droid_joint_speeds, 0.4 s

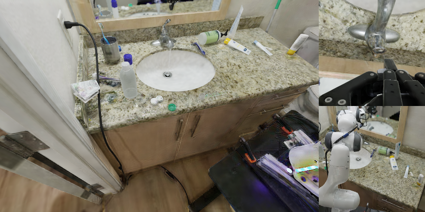R joints 2 36 8 -72 -11 127 20, 805 95 223, 33 -3 -95, 14 99 1, 0. Camera 144 570 509, 51 -34 -79, -52 -86 3

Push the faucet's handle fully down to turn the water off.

[0.01, 0.11, -0.02, 0.13, 0.00, -0.01, 0.03, 1.00]
